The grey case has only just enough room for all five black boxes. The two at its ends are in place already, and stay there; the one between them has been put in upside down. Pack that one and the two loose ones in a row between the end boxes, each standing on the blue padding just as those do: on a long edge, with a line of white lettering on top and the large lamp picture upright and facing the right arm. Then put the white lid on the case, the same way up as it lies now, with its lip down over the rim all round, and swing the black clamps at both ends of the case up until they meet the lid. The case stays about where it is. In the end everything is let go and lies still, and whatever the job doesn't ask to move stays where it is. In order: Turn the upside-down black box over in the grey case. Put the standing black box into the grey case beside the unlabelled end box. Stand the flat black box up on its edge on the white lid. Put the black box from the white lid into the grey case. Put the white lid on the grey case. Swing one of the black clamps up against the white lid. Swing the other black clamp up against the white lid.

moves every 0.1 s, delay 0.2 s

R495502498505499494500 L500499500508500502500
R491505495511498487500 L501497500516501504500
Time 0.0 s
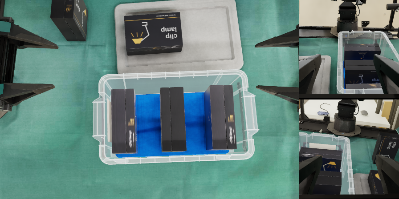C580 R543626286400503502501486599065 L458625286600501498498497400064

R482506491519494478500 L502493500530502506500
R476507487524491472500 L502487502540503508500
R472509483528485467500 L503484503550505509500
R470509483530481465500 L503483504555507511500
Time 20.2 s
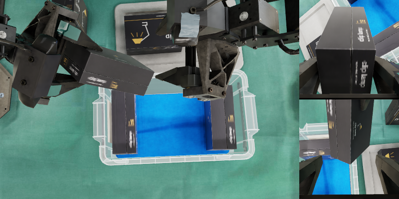C580 R500614287430572502503499600064 L474630287571570499466533412052

R486513500 L501498499481481500490
R491508500 L501497500490490500490
R496503500 L501497500496497499490
L501496500
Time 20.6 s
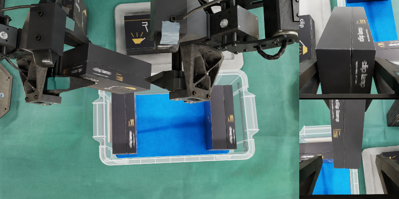C580 R496618287431572502502499600064 L474631287570571499497501400052

L501496500
L501497501
L501497501
L501497501
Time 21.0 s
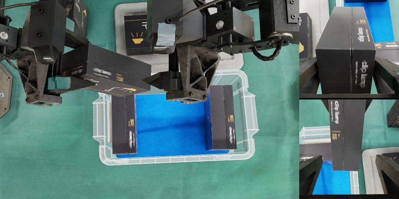C580 R495619287430572502502499600064 L474631286570571498498499400052

L500497501
L500498501
L500498501
L500498501
L500498501
L500498501
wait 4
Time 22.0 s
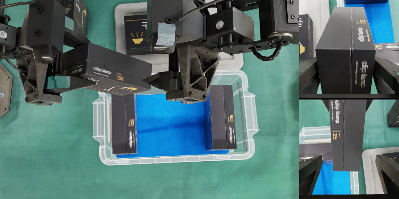C580 R495619287430572502502499600064 L474630286571570498498499400052

R494507499499501502500
R487515497499502502500
R483522498499502502500
R483523498499502502500
R484519500
R485518501
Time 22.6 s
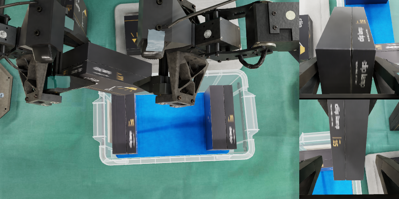C580 R491623287428570503505501600064 L474630286571570498498499400052

R486515501
R486514502
R490506502
R495499502
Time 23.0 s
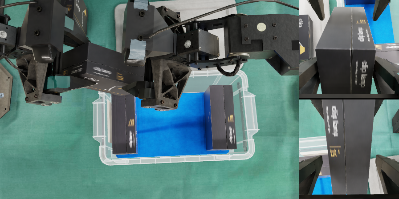C580 R486630287429570503505501600064 L474630286571570498498499400052

R497494502
R498494502
R498494502
R498494502
R498496502
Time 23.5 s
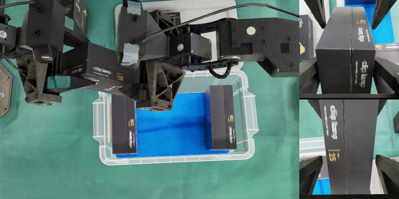C580 R485632286429570503505501600064 L474630286571570498498499400052

R499498502
hold
hold
hold
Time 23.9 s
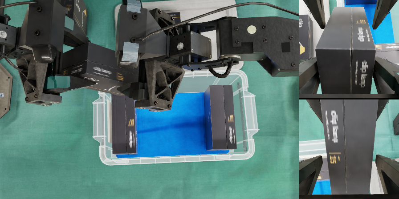C580 R484631286428569503505501600064 L474630286571570498498499400052

R500500501500500500460
R500501501500500499460
R500499501500500500460
R500500500500500500460
R500499500500500500460
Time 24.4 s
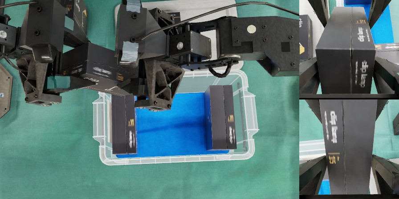C580 R484631287428570503505501600052 L474630286571570498498499400052

L500501500500499501514
L500500500500500500514
L500500500500500500512
hold
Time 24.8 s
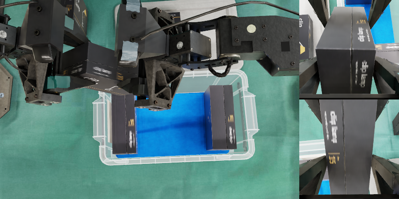C580 R484631287428570503505501600052 L474630287571570498498499400058

hold
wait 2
L489490500
L478478500
L464464502500499501500
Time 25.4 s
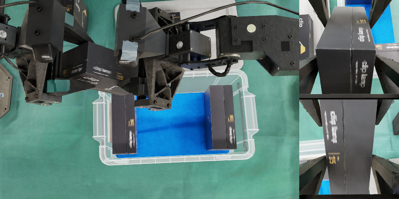C580 R484631287428570503505501600052 L474630287571571498498499400064

L455457504499497502500
R503495496505494496490 L461478521493484509500
R506491494509489493490 L472502537487471515500
R512493489516478486490 L483522549484462520500
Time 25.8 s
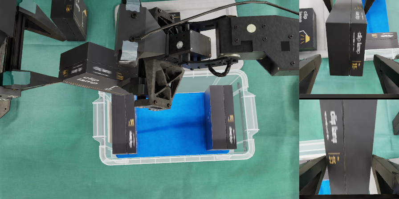C580 R484631287429570503505500600052 L462618287570572499501497400064

R516497483521470481490 L488530552483459521500
R520502478523463478490 L490533551483458521500
R522503477522459477490 L489532551483457520500
R522505477520457476490 L489532550483457519500
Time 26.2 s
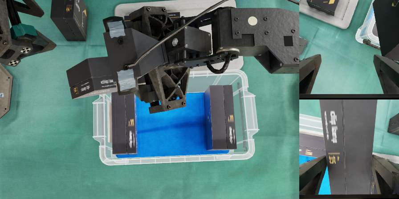C580 R488629284442581501474480595052 L455624303550586510547483413064

R522504478518456476490 L488532550483457519500
R523504478515455476490 L488531549484457519500
R524504477512453476490 L488531548485458518500
R522507479509456477490 L490534540488465516500
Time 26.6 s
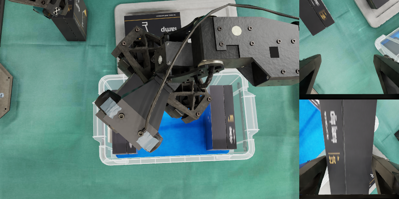C580 R495630277468595498423475558052 L452635321522597510588484455064

R521509481506458479490 L491536534490472513500
R514526486503472485490 L494536519494484508500
R507541490501484490490 L495536509497492504500
R502553495500493494490 L497524501499498502500
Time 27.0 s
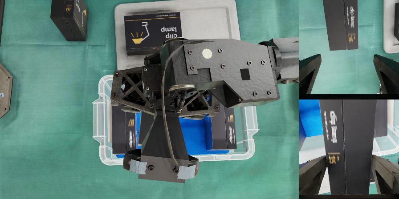C580 R501632271494600499400494507052 L450647334503600501600497496064

R501559497500496496490 L496513498
R500559497500498498490 L495506498
R500559497 L495505498
R498548497 L495505498
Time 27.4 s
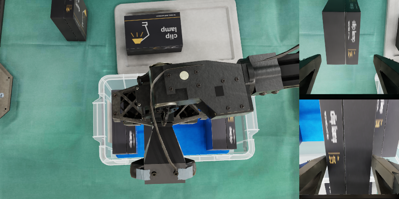C580 R501649269498600499400498498052 L451653336502600500600498499064

R496539498500499497490 L494505498499499503500
R493529498 L495503498
R491523498 L497502499
R494513499
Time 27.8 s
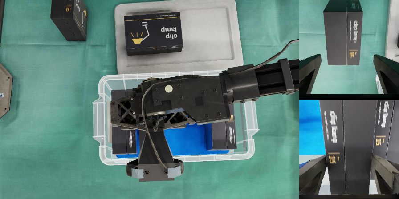C580 R498664269499600499400499497052 L450654336501600500600499500064

R498504499
hold
R502499499
R502500499
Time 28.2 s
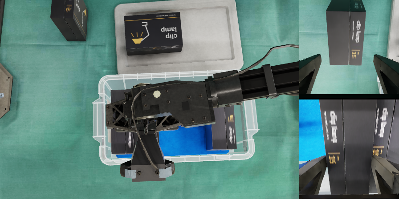C580 R495669269500600500400500497052 L449654336500600500600500500064

R502500499
R502499499
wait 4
L499513501500501500500
L498526502500503500500
L498534501
L498536501
L499535501
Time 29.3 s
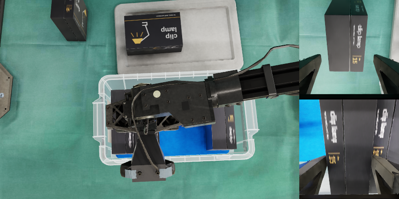C580 R496669268500600499400500497052 L449659336500600500600500499064

L499533500
L499521500
L499510500
L499503500500500500460
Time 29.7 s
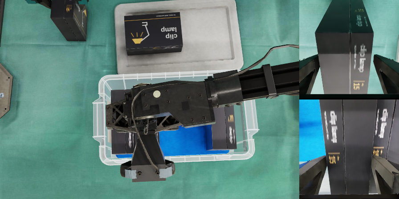C580 R496669268500600499400500497052 L449671336500600500600500498064

L499501501500500500460
L499501501500500500460
L499501501500500500460
L499501501500500500460
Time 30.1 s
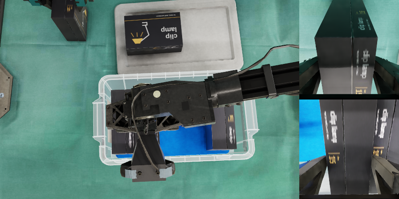C580 R496669268500600499400500497052 L449672336500600500600500498052

R500499500500500500514
R500499500500500500514
R500499500500500500512
hold
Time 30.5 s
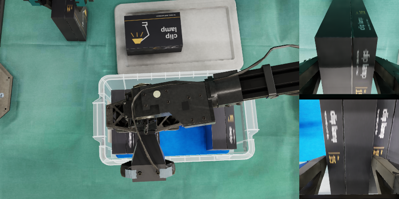C580 R496669268501600499400501497058 L449672336500600500600500498052

hold
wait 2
R499482500 L500483499500502499490
R500465500 L501465497501504498490
R500445504499510506500 L512447483506517492490
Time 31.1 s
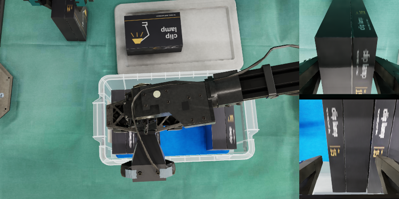C580 R496668268501600499400501497064 L449672336499600499600501498052

R500435508498520511500 L523435471510529486490
R502439514495534517500 L531434456513540482490
R503447520493543521500 L533435450515544480490
R504455522489546522500 L533436449516545479490
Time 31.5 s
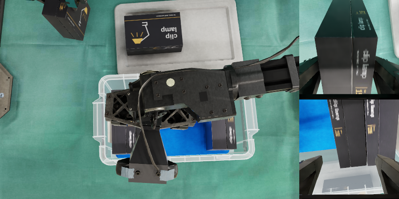C580 R497651269493600498401494513064 L451658329507600505596494474052

R504460523486546522500 L534436449516545478490
R504462522483545522500 L535441447517545477490
R504462522481545522500 L535445445517545476490
R504463521478543522500 L535462444517543475490
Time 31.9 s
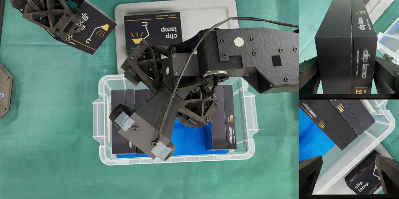C580 R499633276465594497429476566064 L461639312534593511564485425052

R503464522477541522500 L534476445517540475490
R499472520478535519500 L526489455513531480490
R494481518480529517500 L519494465510523484490
R484503511488517510500 L510495482505511490490
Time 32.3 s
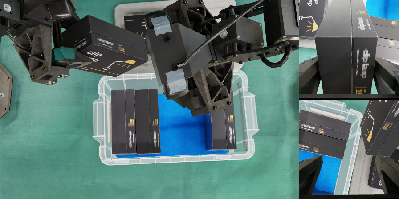C580 R501618283439579499480486597064 L472628293562578504514493401052

R476519507495508505500 L505495490501505495490
R480521504498503500500 L502494495500502497490
R487519503 L502494497
R492513504 L502494497
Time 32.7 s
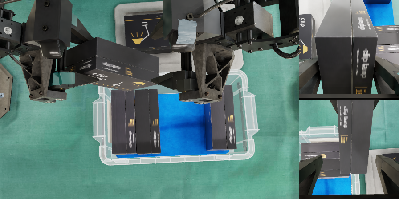C580 R498615286428570501500499600064 L476629287569572499500500400052

R493511503 L502494497
R493511503 L501495497
R493510503 L501495498
R495507503 L501496498
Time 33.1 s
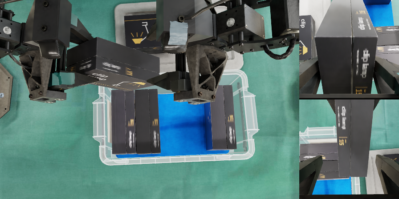C580 R497616286429571501501499600064 L476628287570572499499500400052

R497504501 L501497499
R498501500 L501497499
L501498500
L501498500
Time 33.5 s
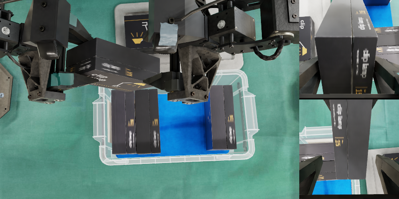C580 R495619287430571501502500600064 L476628287570571499499499400052

L501498500
hold
hold
hold
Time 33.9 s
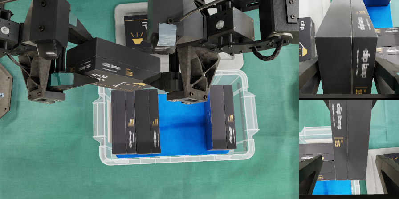C580 R495619287430572501502500600064 L476627287570571499499499400052

hold
R496507502500500502500
R492513504500501505500
R489519504500501503500
R489521504
R489520501
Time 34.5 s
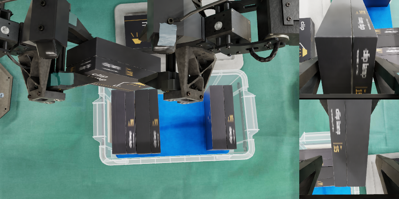C580 R493620287427568502502500600064 L476627287571571499499499400052

R489519501
R493514500
R497507500
R500502500
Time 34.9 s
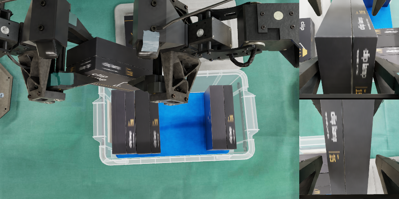C580 R489625288427568502503500600064 L476627287571571499499499400052

hold
hold
R501501500500500500460
R501501500500500500460
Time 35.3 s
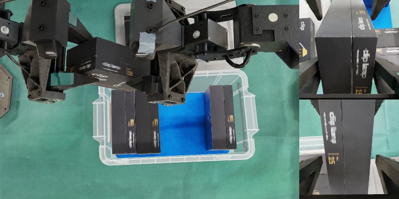C580 R488626288427568502503500600064 L476627287571571499499499400052

R501501500500500500460
R501501500500499500460
R501501500500499500460
R501502501 L500500500500500500514
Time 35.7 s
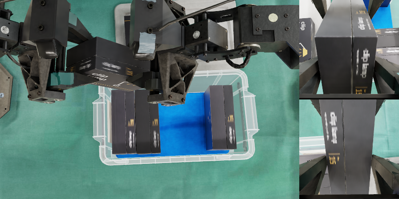C580 R488626288427568502503500600052 L476627287571571499499499400052

L500500500500500500514
L500500500500500500513
hold
hold
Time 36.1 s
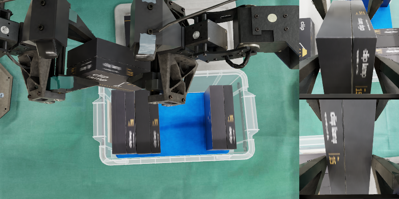C580 R488627288427569502502500600052 L476627287571571499499499400063

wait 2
L489490501
L478479500
L464465501
L455458503501500499500
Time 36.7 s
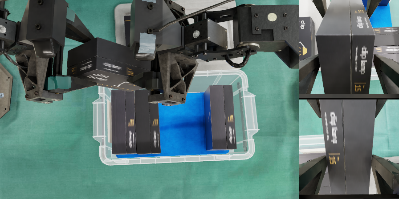C580 R488627288427569502502500600052 L474625287570571499499499400064

R505499497505495496490 L469491517505498497500
R510500494510489492490 L486527531509496494500
R517500487516479487490 L500556539511494494500
R522499481520472483490 L505564540511494494500
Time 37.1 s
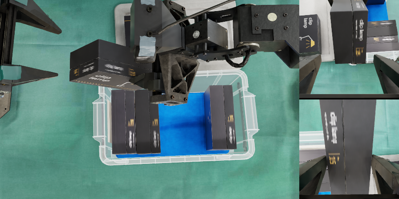C580 R490628288430571501498496600052 L463616289574568501498503400064

R527500476521465480490 L507567539511495495500
R529500474521461478490 L507567538512495496500
R530504474519458477490 L507568538512495496460
R530505475518458477490 L507567537512496497460
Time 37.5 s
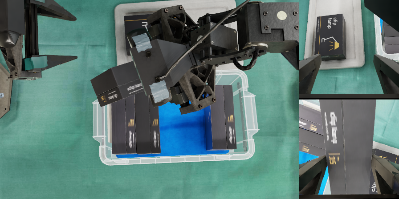C580 R498628283447585499460476588052 L465635303579559515505518402064

R531505475515456477490 L505568538513496497460
R531504476512456477490 L504567538512496497469
R530507477509458478490 L505561529510497498481
R528509478507460479490 L505556520507498499500
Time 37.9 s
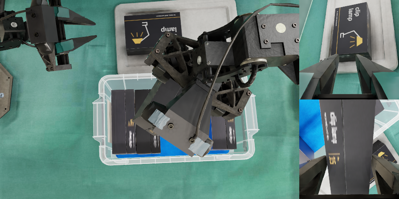C580 R510629276474597497414479547052 L470657316582551527511533406012

R521525483504471484490 L506548510503499501500
R515538487502482490490 L506541506
R510551493501492494490 L501526503
R508556495500496496490 L499511501
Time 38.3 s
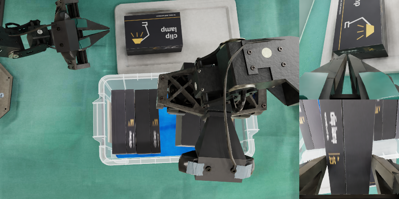C580 R518634270496600498400496505052 L474675323582546532512541410000

R507556496 L498504500
R507556496 L498502500
R509549496 L497502500
R511544497 L497503499
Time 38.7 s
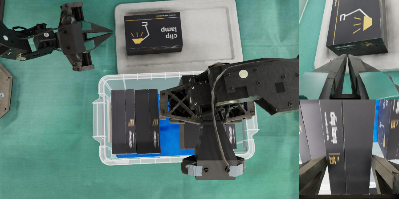C580 R520652270499600499400499501052 L475679324582547533513541410000

R512535496 L497502499
R513530496 L497502499
R510520496 L497502499
R507512495 L497503499
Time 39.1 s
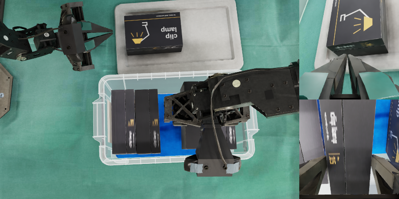C580 R522665270498600498400498501052 L475679324582547533513541410000

R505507495 L498502499
R505505496
R505505496
R504505496
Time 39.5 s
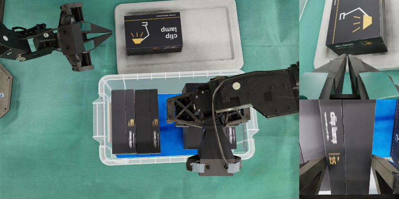C580 R523667270498600498400498501052 L474679323582547533513541410000

R504505496
R503503498
R501501499
hold
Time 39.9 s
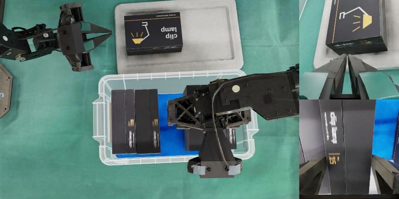C580 R524668269500600498400500500052 L474679323582547533513541410000

hold
hold
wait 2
R500500500500500501514
R500500500500500501514
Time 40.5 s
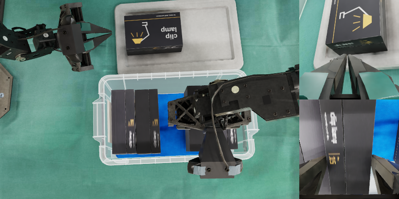C580 R525669269501600498400501500052 L474679323582547533513541410000

R500500500500500500512
hold
hold
hold
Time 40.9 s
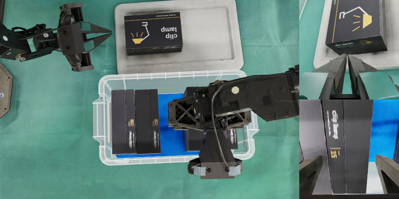C580 R525669269501600498400501499064 L474679323582547533513541410000

hold
R500482500
R500465500
R499449513499510507500
R500443525498519514500
R500456544496533522500
